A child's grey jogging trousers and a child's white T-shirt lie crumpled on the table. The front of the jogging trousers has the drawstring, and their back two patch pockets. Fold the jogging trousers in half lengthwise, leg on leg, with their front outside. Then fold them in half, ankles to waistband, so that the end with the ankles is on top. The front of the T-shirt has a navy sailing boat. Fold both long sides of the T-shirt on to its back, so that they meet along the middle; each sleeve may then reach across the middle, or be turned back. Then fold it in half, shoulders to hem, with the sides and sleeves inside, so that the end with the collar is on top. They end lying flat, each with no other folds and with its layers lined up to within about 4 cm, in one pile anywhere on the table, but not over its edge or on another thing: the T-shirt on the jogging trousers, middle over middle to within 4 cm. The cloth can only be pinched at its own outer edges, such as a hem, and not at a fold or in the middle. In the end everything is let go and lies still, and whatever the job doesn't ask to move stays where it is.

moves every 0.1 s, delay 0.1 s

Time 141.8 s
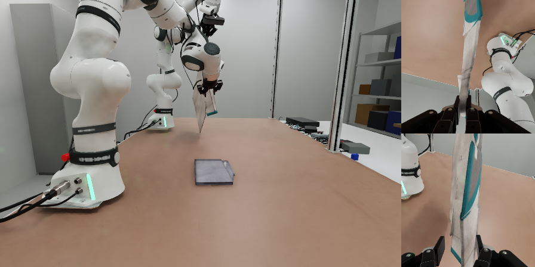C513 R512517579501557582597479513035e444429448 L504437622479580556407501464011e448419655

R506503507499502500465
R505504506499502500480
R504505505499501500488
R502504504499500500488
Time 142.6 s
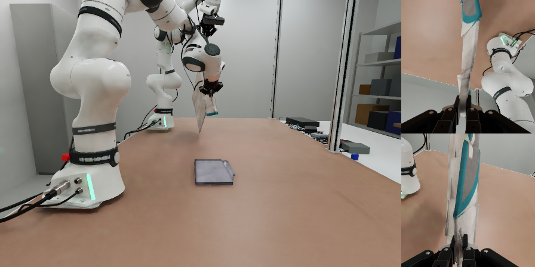C513 R514519581503558581597479512013e445431450 L504437622479580556407501464011e448419655

R499498498
R499499498
R499499498
R499499498
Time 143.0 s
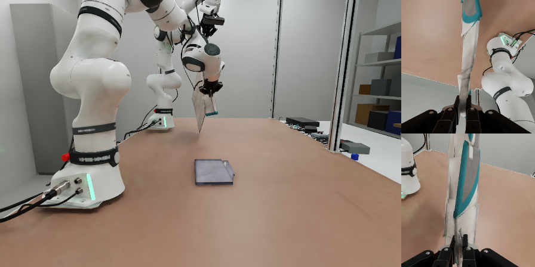C513 R514518581503558581597479512013e445431450 L504437622479580556407501464011e448419655

R499499498
R499499498
R499499498
R499499498
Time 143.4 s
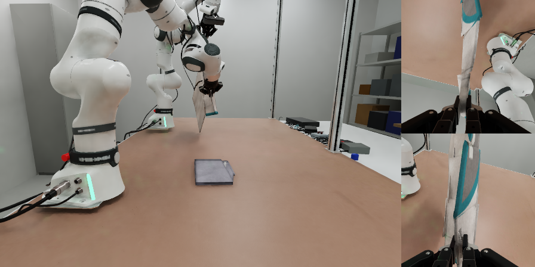C513 R514518581503558581597479512013e445431450 L504437622479580556407501464011e448419655

R499499498
R499499498
R499499498
R499499498
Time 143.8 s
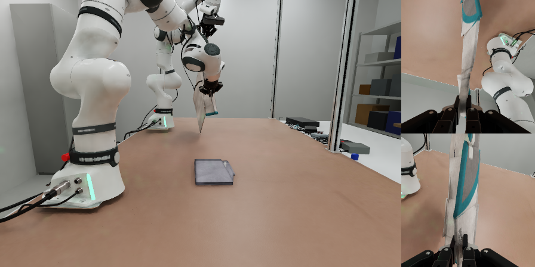C513 R514518581503558581597479512013e445431450 L504437622479580556407501464011e448419655

R499499498
R499500498
R499500498
R499501498
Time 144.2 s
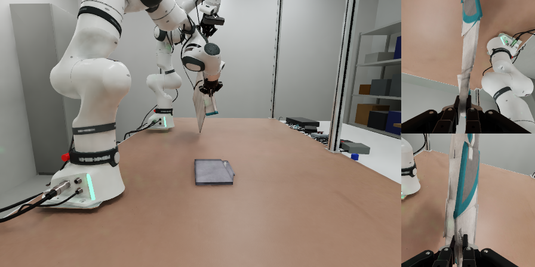C513 R513518581503558581597479512013e444431450 L504437622479580556407501464011e448419655

hold
hold
hold
hold
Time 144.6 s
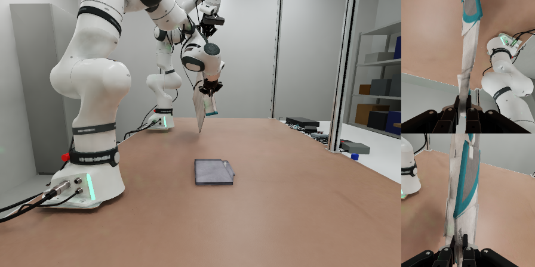C513 R513518580503558581597479512013e444431450 L504437622479580556407501464011e448419655

hold
hold
hold
hold
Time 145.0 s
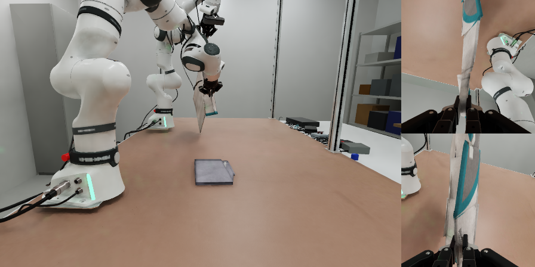C513 R513518580503558581597479512013e444430450 L504437622479580556407501464011e448419655

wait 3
R500499500
R500498499 L500500500499501500490
R498495496498500500490 L498501500497501500490
R497492492496500500490 L496502500496501499490
R493486485493501501490 L492505501492502498490
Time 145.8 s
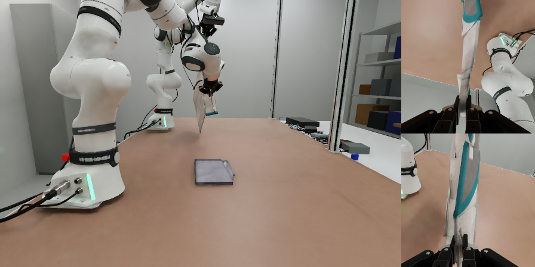C513 R513517580503559581597479512013e444430448 L503437622479580556407500464011e447419656

R489481479491502501490 L489508502489503497490
R484475472489502502490 L485513504485505497490
R481471466488503502490 L481516506483506497490
R477466460485503503490 L476522506479507496490
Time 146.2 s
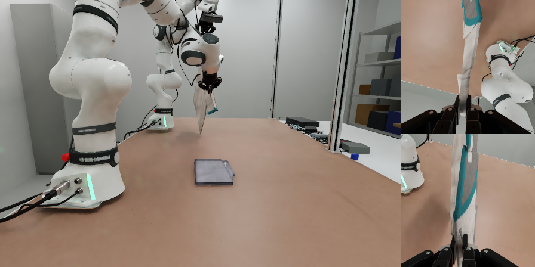C513 R511511574504568574597481513013e440426442 L501437621483587547406500466011e445417666

R473462456483503504490 L473527506477507495490
R469456451480503505490 L469534504473508494490
R467451448478504505490 L465540503471509494490
R463446446477504504490 L459546500468510493490
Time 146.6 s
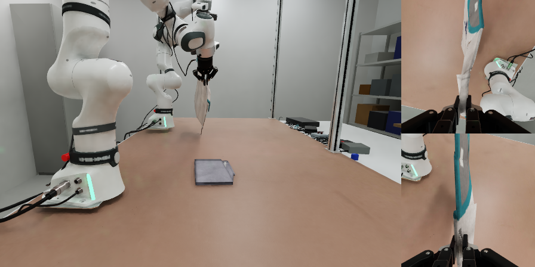C513 R503499561503582557598487514013e434421430 L496442621491596526404498471011e439418688

R461443446476504504490 L455551498467511493490
R458445452477504503490 L450551495469511493490
R456449459479505503490 L448551494471510494490
R452457468482505502490 L445548490475509495490
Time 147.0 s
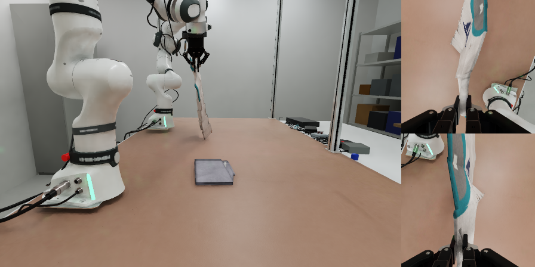C513 R490483543500594535599495512013e429418417 L484453619498600496402498481011e433427715

R448463474483505501490 L443544487477509495490
R443469478486504501490 L440539484481508495490
R439472480488504500490 L438534483484508496490
R435478482491504500490 L435527482488507497490
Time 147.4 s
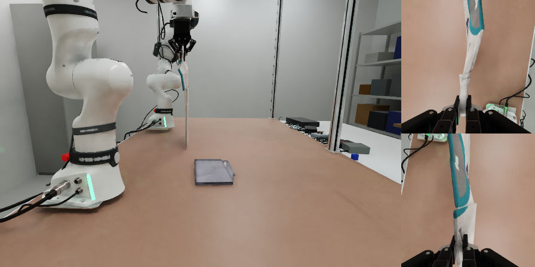C513 R472473534498598520600500509013e425417411 L468463615502597477401499488011e429440733

R431482483493504499490 L434522482491507497490
R424487483496504499490 L429515482495506498490
R418492483498504498490 L424511481498506499490
R418497482499504498490 L425507482500505499490
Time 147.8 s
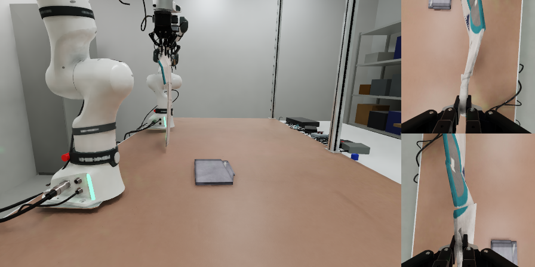C513 R450468529498599514600501505013e420418405 L446467610502596472400500493011e427447739

R419499482500503498490 L428505482501505499490
R426500483500503499490 L436504482502504500490
R431500485501503500490 L441503481503504500490
R438500488501503501490 L448502481503504501490
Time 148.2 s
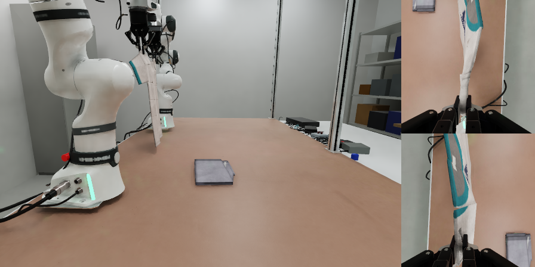C513 R426468523502599512600498502013e415419398 L425469607502596472400501496011e427445737

R443499490501503502490 L452499481503504501490
R450499492501502503490 L458497482503504501490
R454498494501502503490 L462496484502504501490
R463498495501501503490 L470496486502503501490
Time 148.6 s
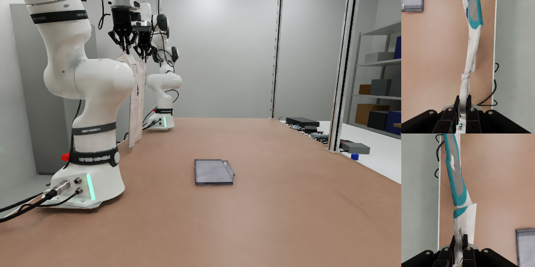C513 R412469520503599513600497499013e413420394 L412469604501597474400501499011e427441734

R469497497501501503490 L476496488502503501490
R478497498501501503490 L483497491
R484497499501501503490 L488497492
R488497500501501503490 L492497493
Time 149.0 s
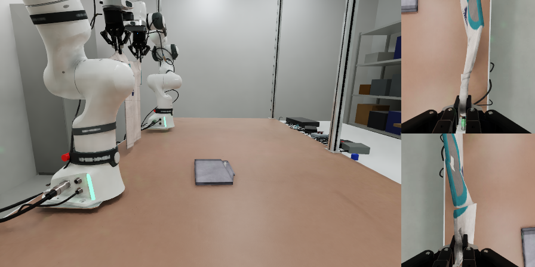C513 R406469519503599513600497498012e412420393 L407469602501597476400501500011e427439731

R490497500501500503490 L494497494
R490497500501500503490 L495497495
R490497500501500503490 L495498495
R490497500501500503490 L496498495
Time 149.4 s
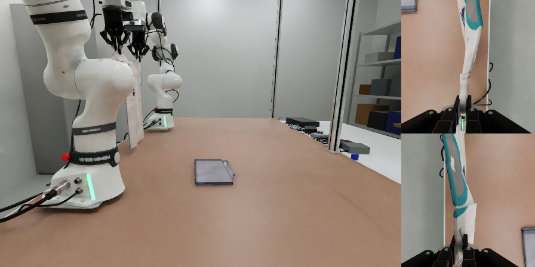C513 R406469519502599513600498498012e412420393 L406469602501597476400501500011e427438731

R492497501 L497499496
R495498501 L499499497
R498499501
hold
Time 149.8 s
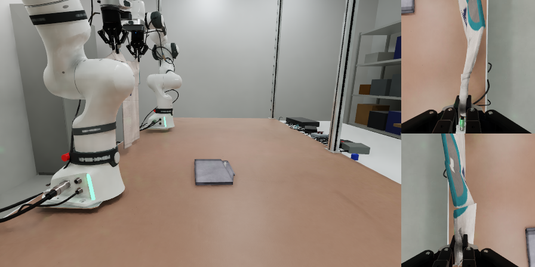C513 R403468519501599514600500498012e411420392 L405469601500597476400500501011e428437729

R501500502
R501500502 L501500502
R502500502
R502500502
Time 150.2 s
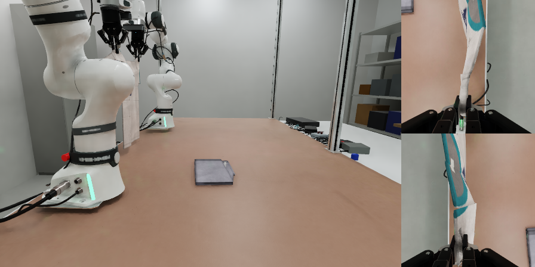C513 R403468519501599514600500498012e411420392 L405468601499597477400500501011e428436729

R501500502 L501500502
L501500501
L501500501
L501500501
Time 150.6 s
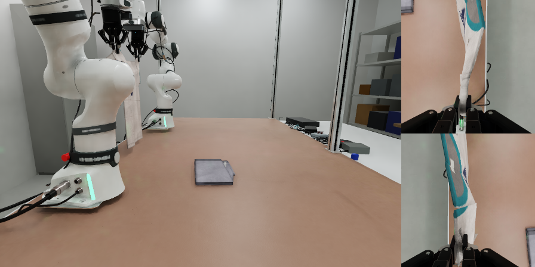C513 R404468519501599514600500498012e411420392 L405468601499597477400500502011e428436729

L501500501
L501500501
L501500501
L501500501
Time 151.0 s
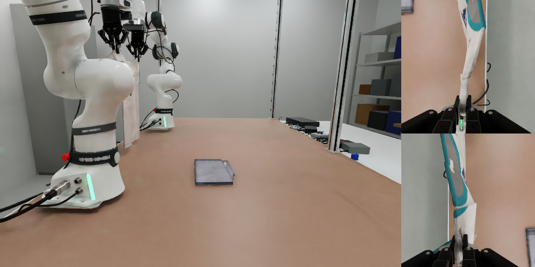C513 R404468519501599514600500498012e411420392 L405468601499597477400500502011e428436729

L501500501
L501500501
L501501501
L501501501
